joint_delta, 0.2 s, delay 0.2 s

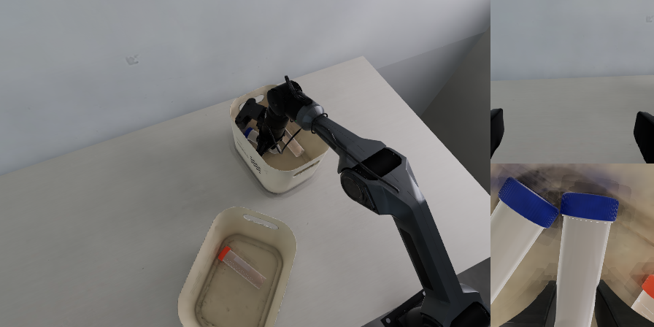R joints 3 147 -128 2 67 -30, 544 -266 26, 17 2 -99, 54 -84 8, 30. L joints -2 2 -8 0 16 7, 182 295 265, 99 -3 -10, -4 -99 -10, 99. Camera 146 29 754, 44 -25 -86, -49 -87 0

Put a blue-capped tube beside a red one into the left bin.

R500464530501500493470
